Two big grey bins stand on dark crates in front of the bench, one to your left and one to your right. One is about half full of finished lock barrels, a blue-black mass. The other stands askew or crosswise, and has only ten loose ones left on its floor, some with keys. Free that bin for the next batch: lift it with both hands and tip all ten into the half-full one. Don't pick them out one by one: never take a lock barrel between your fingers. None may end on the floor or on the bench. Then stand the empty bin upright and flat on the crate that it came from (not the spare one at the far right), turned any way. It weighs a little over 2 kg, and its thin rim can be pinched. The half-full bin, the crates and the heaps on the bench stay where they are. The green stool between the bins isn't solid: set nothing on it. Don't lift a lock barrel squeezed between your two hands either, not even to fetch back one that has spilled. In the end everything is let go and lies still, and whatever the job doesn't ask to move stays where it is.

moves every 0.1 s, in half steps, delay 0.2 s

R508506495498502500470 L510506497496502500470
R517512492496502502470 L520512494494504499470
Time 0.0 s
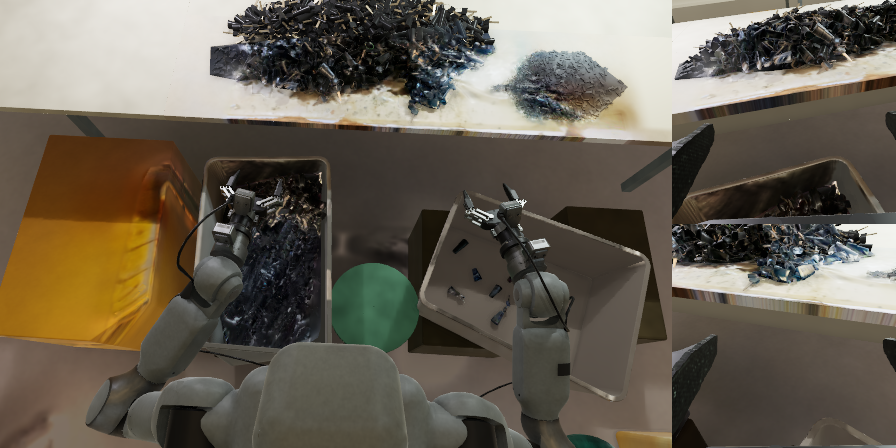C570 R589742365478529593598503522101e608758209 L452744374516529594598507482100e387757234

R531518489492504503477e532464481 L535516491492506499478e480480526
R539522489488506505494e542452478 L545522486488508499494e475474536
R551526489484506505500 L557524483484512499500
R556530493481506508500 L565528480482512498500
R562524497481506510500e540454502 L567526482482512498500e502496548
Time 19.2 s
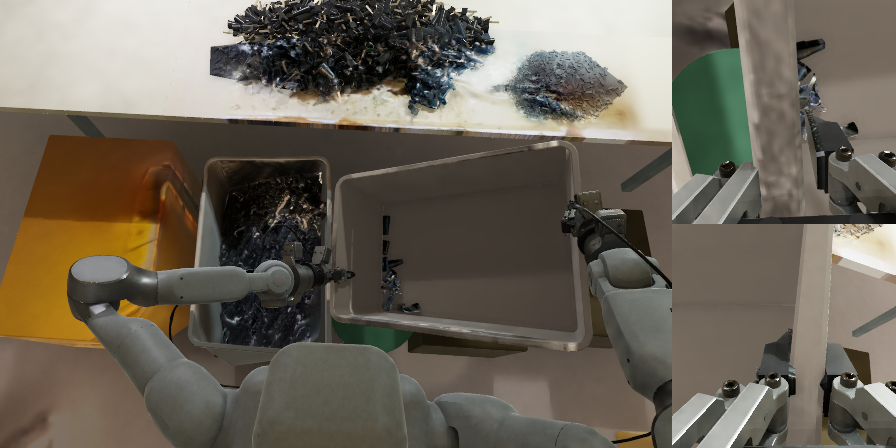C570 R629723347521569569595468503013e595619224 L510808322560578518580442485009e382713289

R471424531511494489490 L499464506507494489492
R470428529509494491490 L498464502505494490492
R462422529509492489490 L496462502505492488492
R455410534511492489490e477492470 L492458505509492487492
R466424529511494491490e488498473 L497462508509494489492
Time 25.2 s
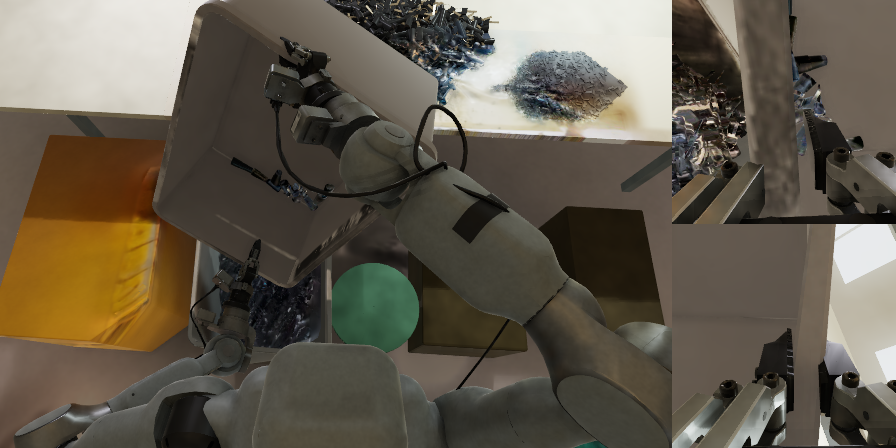C570 R473641375455526586537418544014e575613251 L448782340519522596545411511008e371731216

R433446494512484503490e499512536 L462462521516486501493
R437448493512486505490e506516542 L463462517514486501493e535534459
R429450494511482507490 L459464516514484501494e547542446
R417452489513480507490 L447468517516480501494
R416452485513480507490 L443468519516478501494
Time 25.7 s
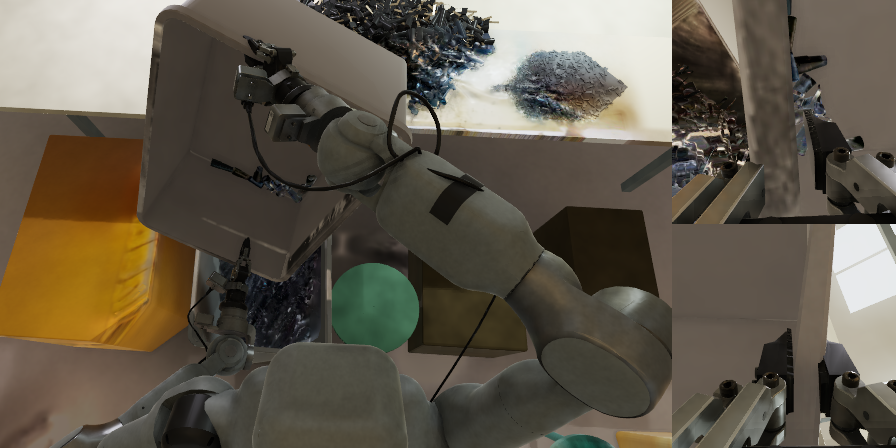C570 R457641375444523579530416546014e572616260 L439784341507518598542410514008e379739205

R416452485512480505490e488518545 L447468517516480501494e555542461
R421450487512480505490e493524553 L447466517516480503494e564546454
R420452483511478509490 L443466513516478503494
R418454479511478509490 L439468513516478503494
R420454477511480507490 L443468513516480505494e568542472
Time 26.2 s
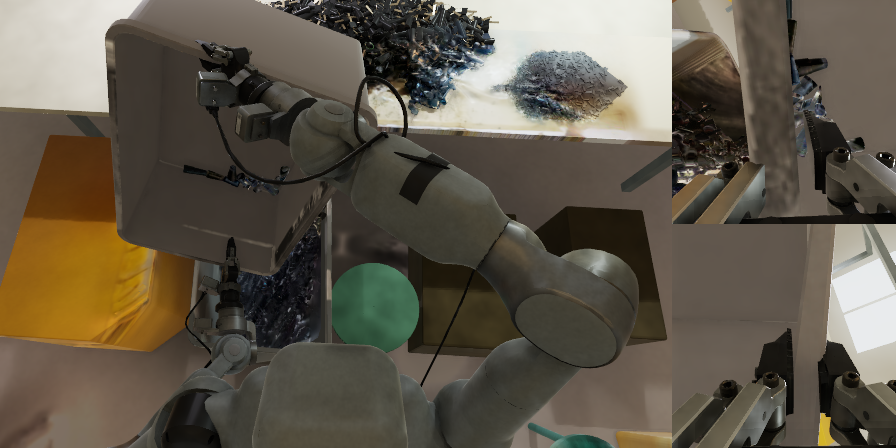C570 R439642372431520569521414546014e567620272 L426786342489514598539409517007e392749195

R423450473513478507490e486524541 L441466515518478504494e584550469
R425450466515476509490e492530547 L435466512518476504494
R427452466511476513490 L431466512519476506494
R434446456515476513490 L433462516521476508494e582548499
R441442445517476513490 L431458518523476512494e600556501
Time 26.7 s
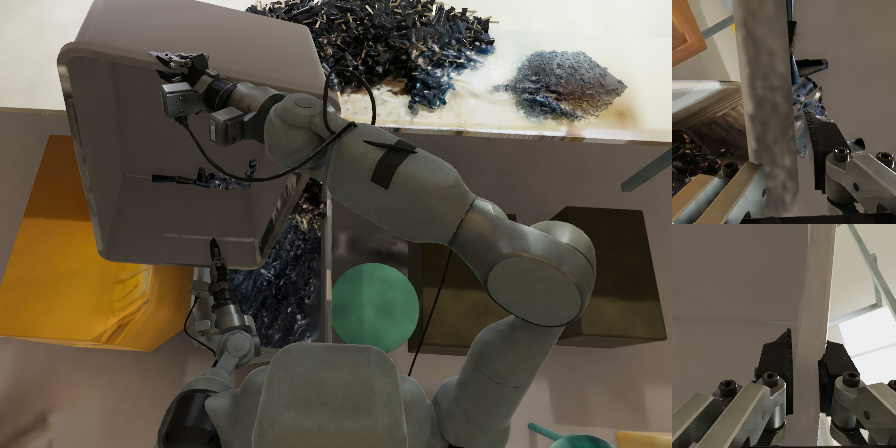C570 R421643366419516556513412545014e563625281 L413789342471509595536409519007e408758190

R447442440517476515490e500524528 L431456516523476512494
R472436434520480518490e524524524 L433446520525478514494
R500432428520482520490 L442438525529482515494e574544538
R511430425522484520490 L452434528530484517494e582546541
R522434426522488520490 L458432524526486518494
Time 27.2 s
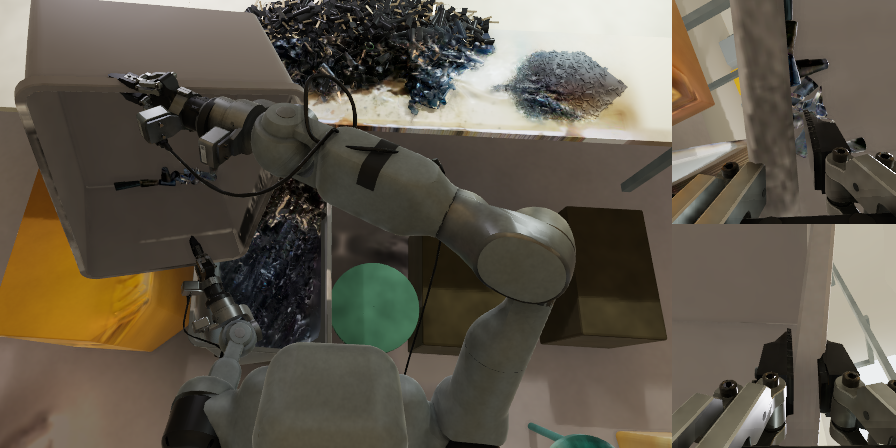C570 R413640352409504541512407536014e564630287 L398787345454494589539409514008e424768194

R534436425520490518490e555506491 L464430521526490518493
R542434430520492518490e561510489 L474426522526494518494e534524543
R544436432518494521490 L480424524524494518494e538524543
R546442432518496519490 L482424522523496516493
R548442430520496518490 L484422519523496516493
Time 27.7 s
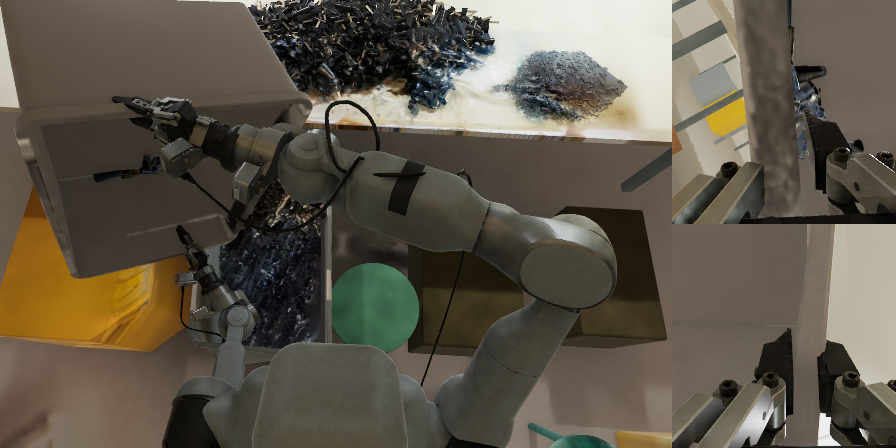C570 R422636338407489535520405523014e576632285 L392780351450477583548412504008e435775202

R550444431520496518490 L490422519523496516494
R555448435518498517490 L494422519523498516493e514516545
R555450437518498517490 L494422519523498516494e516514545
R557452437519498516490e552512475 L493418517521498516493
R557454439520500518490 L495418514521498516493
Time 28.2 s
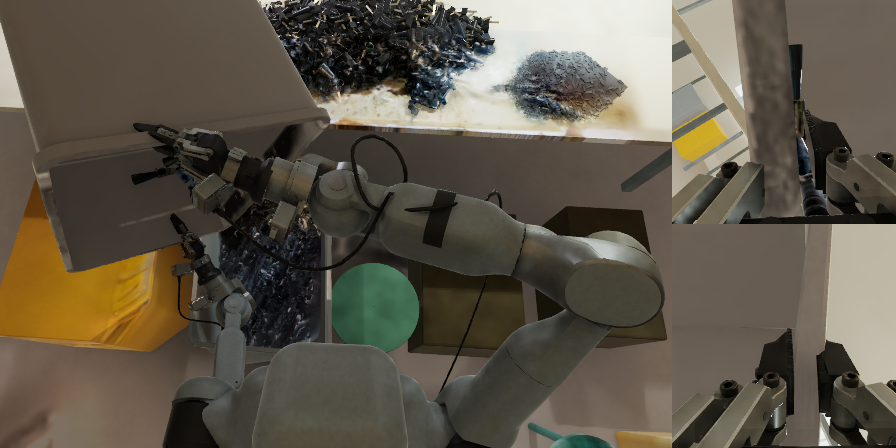C570 R434632324408476531529405512014e588633279 L391770356452461579556417493008e438778211

R553456439518500517490 L499422514521498516493
R534460455513498513490 L497436508517498513493
R529462463513500511490 L497440506515498511493
R531464467513500511490 L498442504515498511493e508506525
R533464465513500511490 L501440506515498509493e510506527
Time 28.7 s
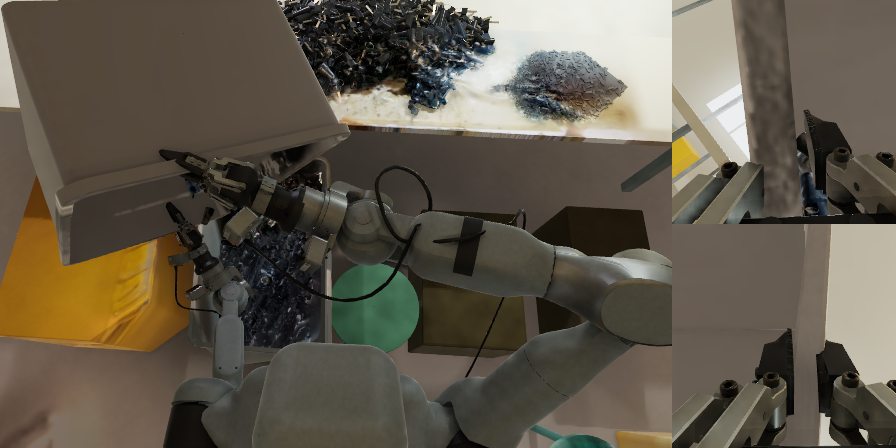C570 R443630314410467528536407503014e598636275 L391761359456450574562423485008e439780218

R527464469511500511490 L498446504513498509493
R518468478509500509490 L500456502511500507493
R517468482507500507490 L500458500511500507493
R519468482509500507490 L500458500511500507493
R519468482509500509490 L500456500511500507493
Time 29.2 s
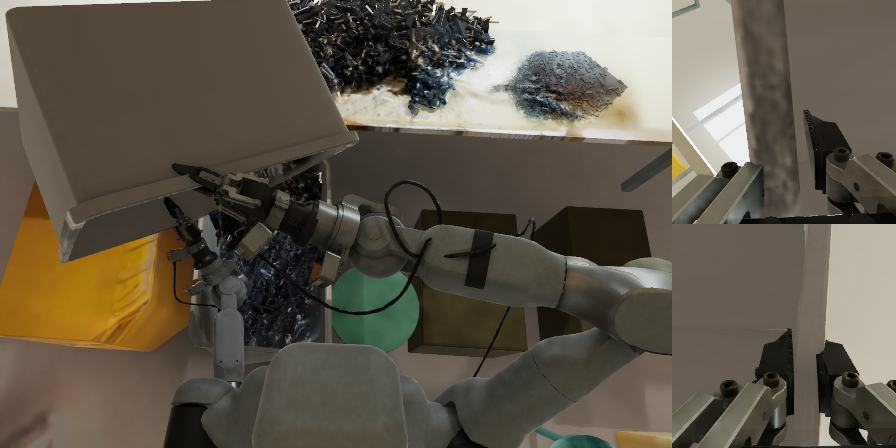C570 R448630309411463526539408499014e601637273 L391756361457445572564426481008e440780221

R517470482509500509490 L498458500509498507493
R517470482509500507490 L498460500508498505493
R517470484507500507490 L500460500508498505493
R511470487507500507490 L498464498508500505493
R507472489505500506490 L498468498506500505493
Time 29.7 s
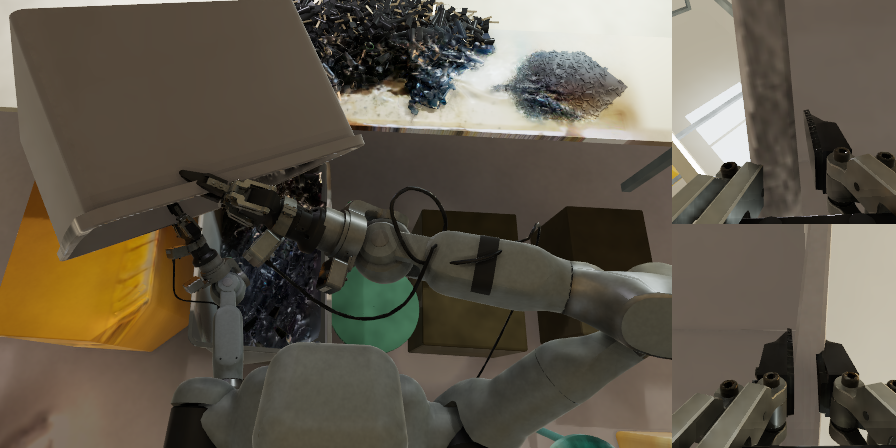C570 R451629307412460525540409496014e603638272 L391753362458442570566427479008e440781223

R507470491505500506490 L498470498506498505493e507502509
R507470493505500506490 L498470498506498503493e509502509
R505472492506500505490 L498470496506498503493
R505470492506500505490 L498470496506498503493
R505470492506500505490 L498470496506498503493
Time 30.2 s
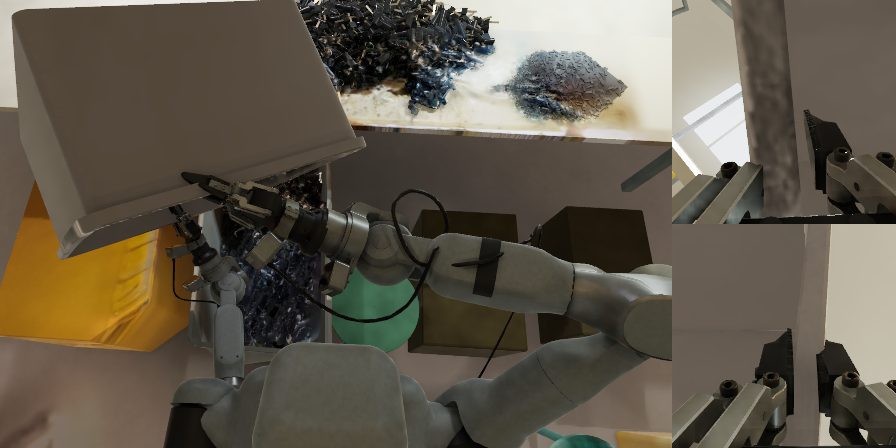C570 R451629307412460526541409496014e604638271 L392753362459442570566428479008e441781224

R505470492505500506490 L498470496506500503493
R505470492505500506490 L498470496506500503493
R505470492505500506490 L496470496506498503493
R505470492506498505490 L495470494506498503493
R505470492506498505490 L495470494506498503493
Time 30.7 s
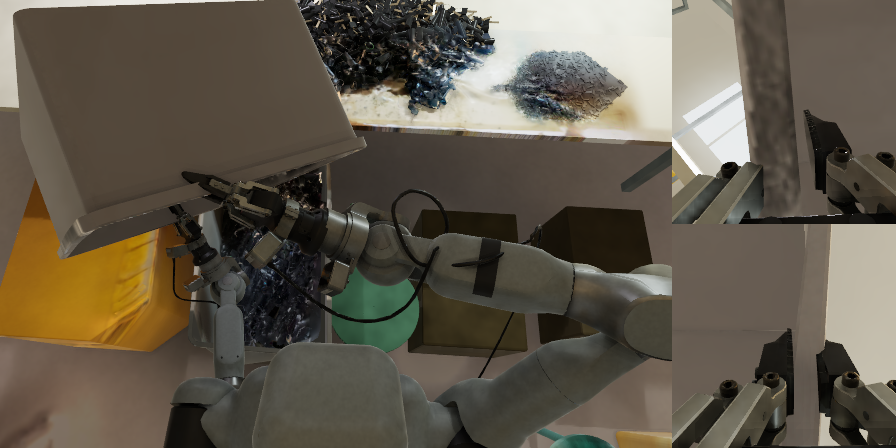C570 R451629307412460526541409496014e604638271 L392753362459442570566428479008e441781224

R505470492506500505490 L495470494506498503493
R505472494505500506490 L495470494506498503493
R505470494505500506490 L495470494506498503493
R496466502500504502490 L507480489500502502493
R487462513494506501490 L517492482496506498493
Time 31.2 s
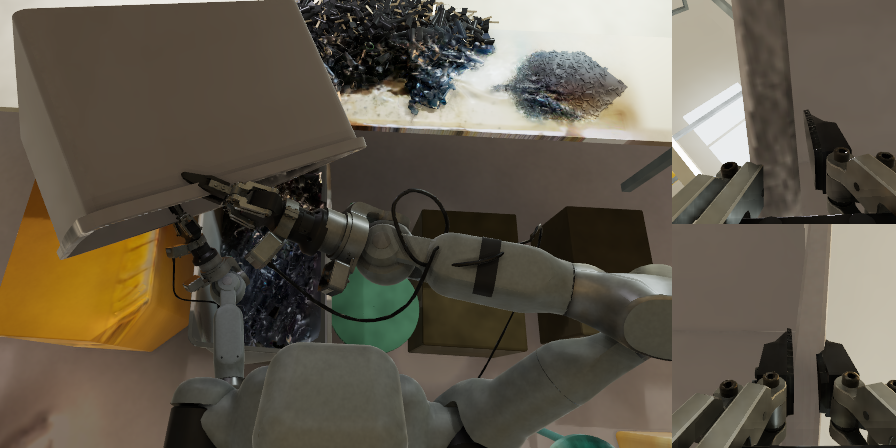C570 R451629307412460525541409496014e603637271 L392753362459442570566428479008e441780221

R476456526488512497490 L535504469489510493494
R469452535483514493490 L545508460485514491494
R474452528490512495490 L543500462487514493494
R479452530490512497490 L539492458488512495494
R479452538486514495490 L544492454485514493494e463462417
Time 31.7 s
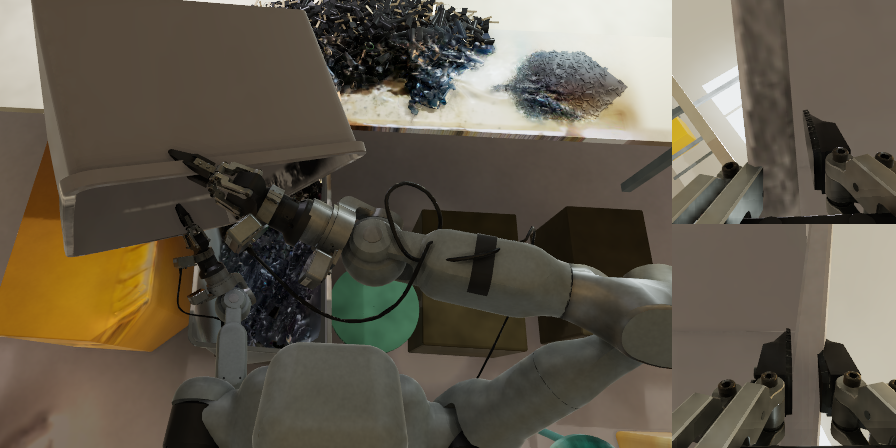C570 R445628316413473540533406507015e599633269 L399763356462457582558420485007e440777208

R483454534488512497490 L541488460488514495494e456464430
R489456537488512499490 L541484458488516497494
R490458545484516497490 L546484454486518495494
R493460537488512499490 L541482460490514497494
R501460538488514501490 L541476460490514497494e453450444
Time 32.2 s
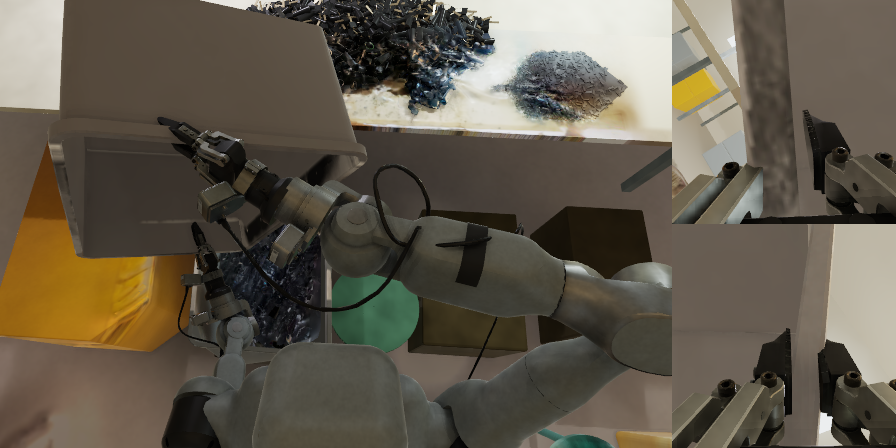C570 R440627329417490556526406522015e592628268 L410771345471478593549413495007e433767189

R511464551484518499490 L545474458486518497494e438436439
R510464541490514501490 L541474466490516499494
R519466538492514503490 L540470474492516499494
R530472546488518501490 L544470474490518497494
R534474549488518501490 L548470476490520497494
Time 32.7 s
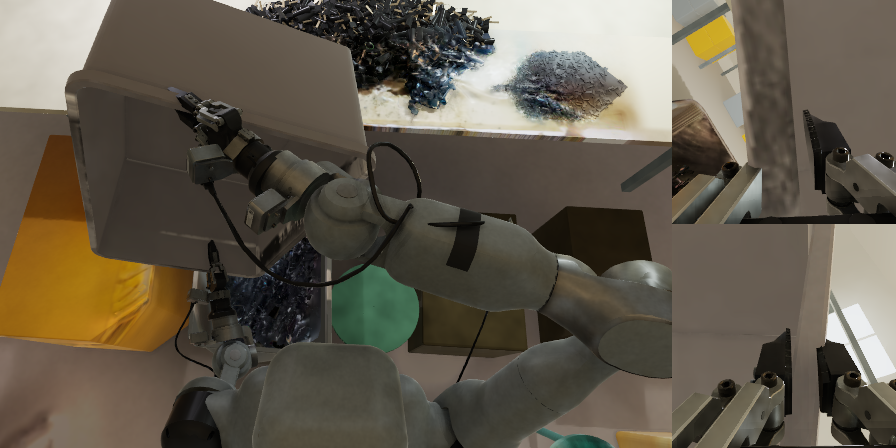C570 R442628341425504567526409534015e588625268 L420775336482495598545411504007e424754176

R540472543490516503490 L545468482492518499494e454456482
R548472540492518505490 L545466490494518501494e451462492
R554472541492518503490e499484468 L549466492496518498494
R555474537494518503490e500480460 L550466496496518498494
R561470535498518504490 L550464500498518498494
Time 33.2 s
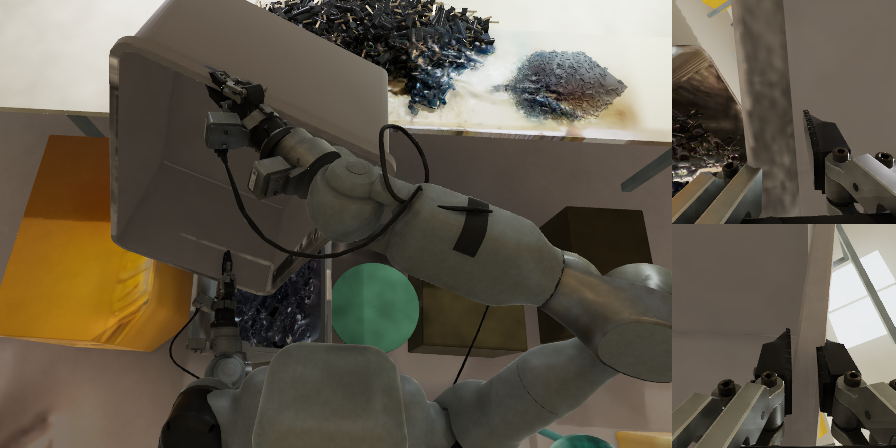C570 R453633354438517576529415543016e588624265 L432777330499511599544411510007e415744170

R561470533498518504490 L548464502498518500494
R565474528496516504490e504486459 L549466504498518500494
R564474524498516504490e502480450 L547466506500518500494
R564470522500516504490 L547466506500516498494
R566472520500516504490 L545466506500516500494
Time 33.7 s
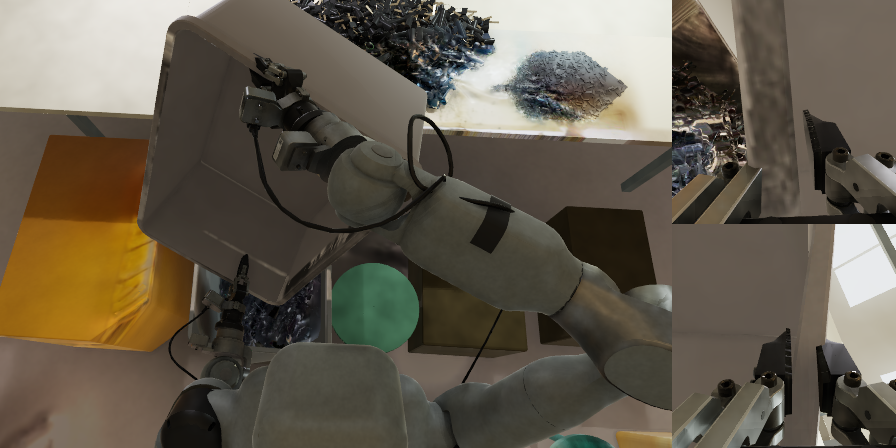C570 R469636363450525583536419546015e589621258 L444778328515521597546412512007e407739171

R568476518501516506490e504488453 L545468506500516500494
R565476514501516506490e497482446 L543468506502516500494
R567474510502516504490 L543468506502516500494
R567474510502516504490 L543468506502516500494
R569476510500516504490e502490452 L541470506502516500494
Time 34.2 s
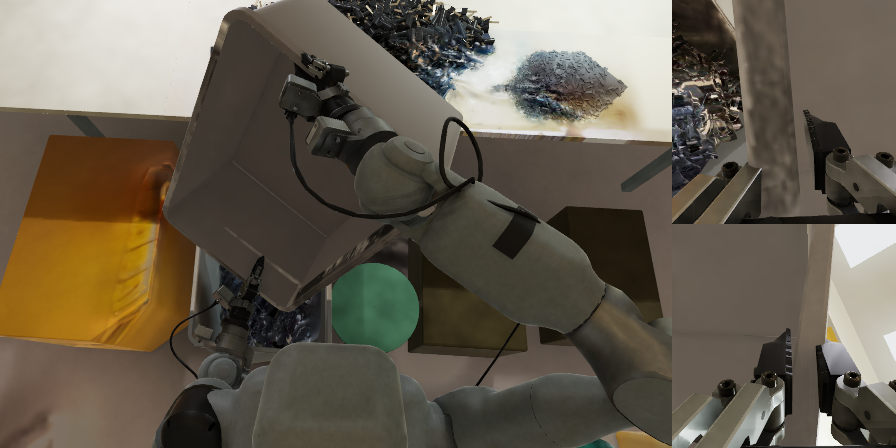C570 R485640369462531587543422546015e590618249 L454779327527528592548413512007e401738175

R569476506503516506490e493484444 L539470507502516500494
R571476504502516504490 L539470505502516500494
R569478504502514504490 L537470505500516500494
R568480500503514506490e500494452 L535472505500514500494
R566480498503514506490e491488443 L535472505502514500494
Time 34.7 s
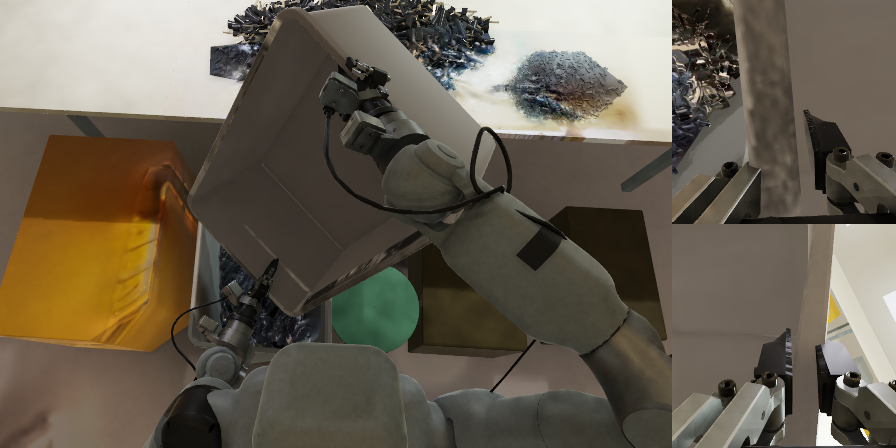C570 R503645371475536590551426544015e591617241 L463780325540534585551415511008e395738179

R564480496504514504490 L536474503502514500494
R566482496503514506490 L536476503502516500494
R568484494503516506490e496496452 L536476501502516502494
R566484494503514506490e483490447 L534476503502514502493
R564484494504514504490 L532476503500514500493
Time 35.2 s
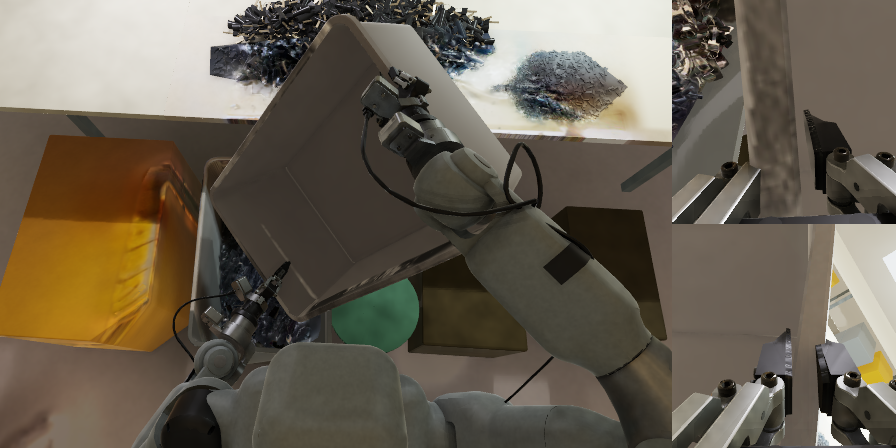C570 R521651371485541590560431541015e593618232 L471782324549540577555417508008e390738185

R566486494504514504490 L534476503500514500493
R566488492504514504490 L534478503502514500493e492514525
R564488492505512506490e484496453 L534478503502514500493
R566492492503512506490e476492450 L534480503500514500493
R565492490502514502490 L535482505500514500493
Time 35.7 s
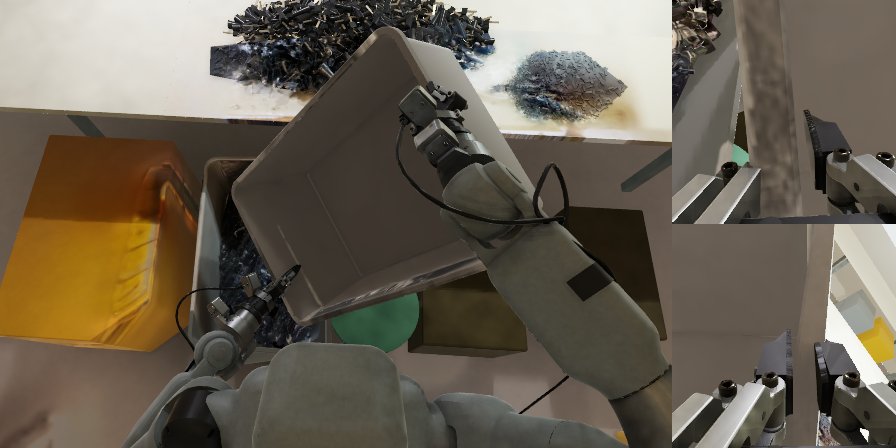C570 R538657369494544589566435536014e593618224 L477784322556546569559419506008e387740192

R563494490502514504490 L535484505502514500493
R561496491502512504490 L531484505502512500493
R563498490502512504490e485498465 L531484505500512500493
R563498490502512504490e475494464 L533486505500512500493
R563498490502514504490 L533486507500512500493
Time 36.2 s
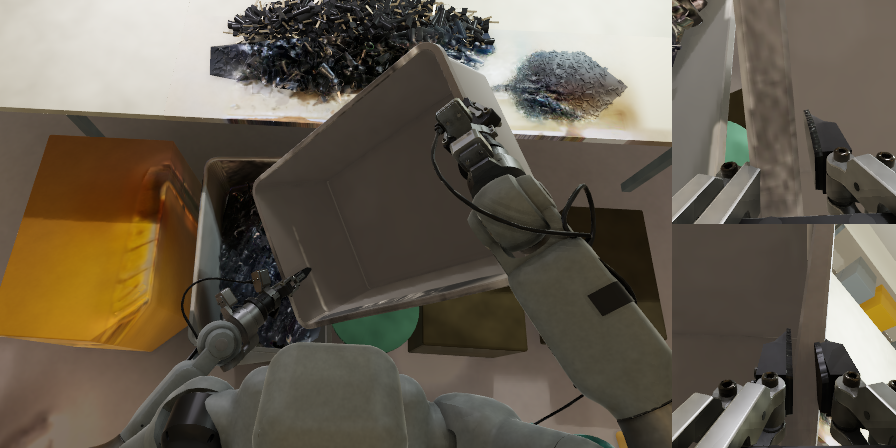C570 R554664366503549587572439532015e593618217 L483786321562551560562422503008e385743199

R563500490502514504490 L533488505500512500493
R561504491502512504490 L531490507500512500493
R563504490502512504490e492500477 L533490507500512500493
R563504490502512504490e484498477 L533490507500512500493
R561504491502512504490 L533490507500512500493
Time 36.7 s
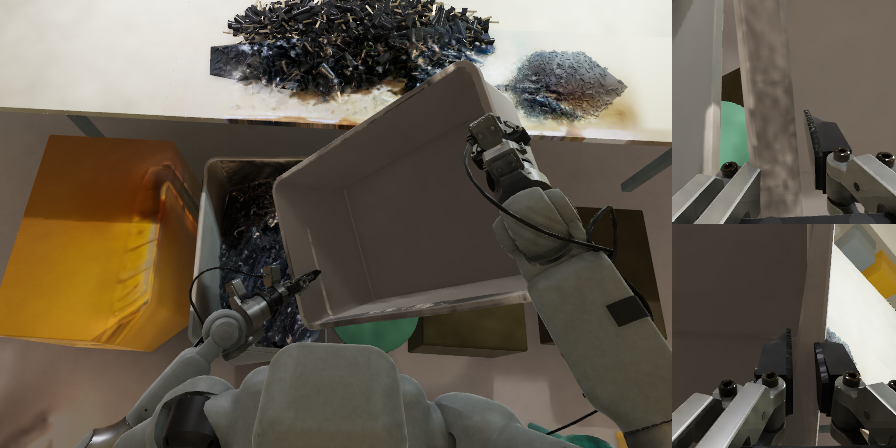C570 R570673363510553584578443526015e592619213 L489790320566556550566424499008e384748208

R561506491502512504490 L533490507500510500493
R560508493504510504490 L533492507500510500493e491506553
R559510491504510504490e497502486 L533492507498510500493e485502560
R561510491502510504490e493500489 L533492507498512500493
R559508491502510504490 L535492505500512500493
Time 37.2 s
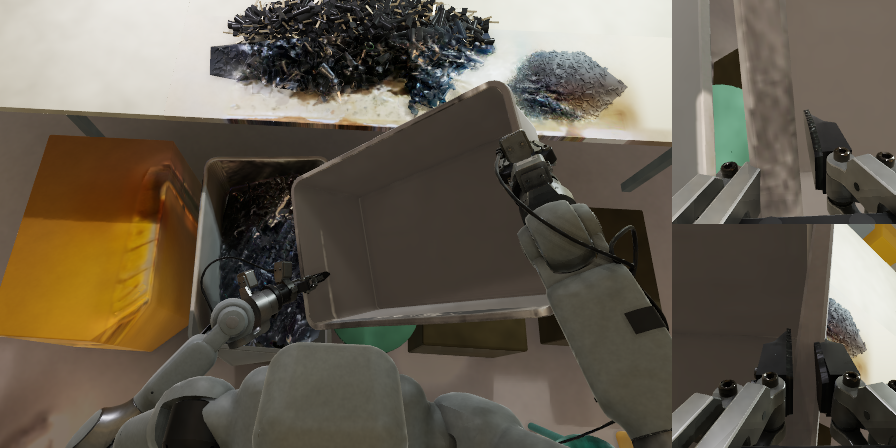C570 R585683359516557581583448520014e593620210 L495794320567562542569428496008e384751218

R558510493502510504490 L535494505500510500493
R558512493502510504490 L535494505498510500493e495502557
R560514493502510504490 L535494505498510500493e491496563
R558514493502510504490 L533494507498510500493
R558514493502510504490 L533494505498508500493
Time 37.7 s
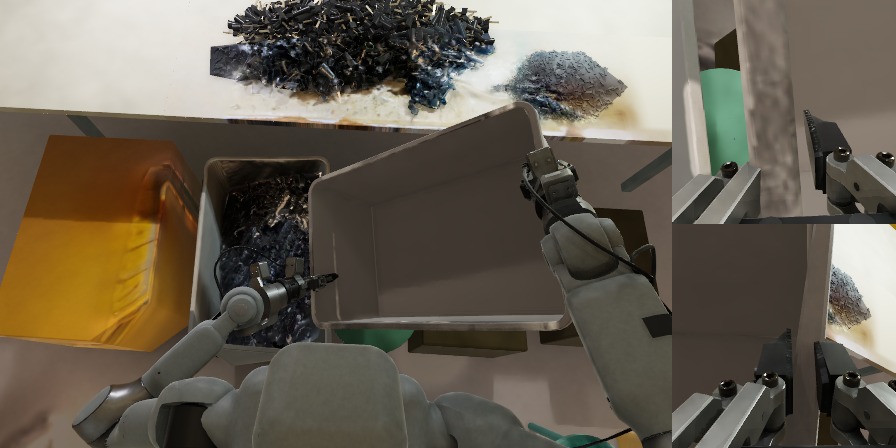C570 R600693355520562576587453515015e595621209 L500798319567567533572431493008e384754229

R560516493502510504490 L535494505498508500493e504504550
R560518493502508504490 L535494505500508500493e501498556
R560518493502508504490 L533494505500510502493
R560518493503510506490 L533494505498508502493
R558518493503510506490 L535494505498508500493
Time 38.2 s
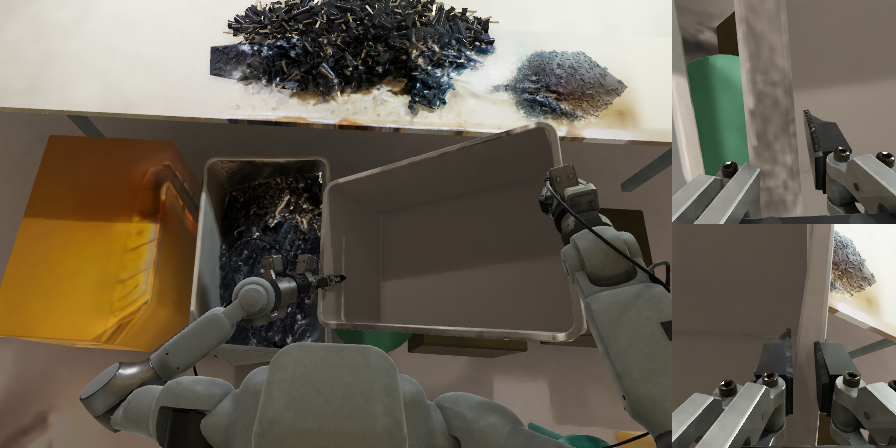C570 R613705351522566572590459510014e600624210 L505802319565572525575435490008e385754241

R558520493502508504490 L535494505498508500493e505496556
R558522493502508504490 L535496505498508500493e501488562
R558524493502508504490 L533496505500508502493
R558526493503506506490 L534496503498508502493
R558526493503506506490 L534496503498508502493
